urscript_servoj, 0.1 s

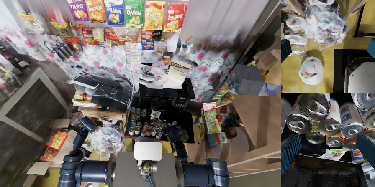R joints 114 -112 57 107 -16 -109 12, 414 -220 151, 50 13 -86, -28 96 -2, 68. L joints -107 -75 116 -133 -16 127 -37, 399 435 166, 29 2 -96, 2 -100 -1, 92. Camera -94 42 1306, 62 -1 -79, 3 -100 3
servoj([1.9852, -1.9515, 0.9877, 1.8674, -0.2807, -1.8974, 0.2102]) # right
rq_move(68) # right
servoj([-1.8751, -1.3167, 2.0203, -2.3245, -0.2717, 2.2185, -0.6389]) # left
rq_move(1) # left

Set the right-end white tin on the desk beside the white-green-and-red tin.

servoj([1.9800, -1.9497, 1.0121, 1.8028, -0.4487, -1.8167, 0.4031]) # right
rq_move(70) # right
servoj([-1.8810, -1.3211, 2.0258, -2.3216, -0.2704, 2.2216, -0.6429]) # left
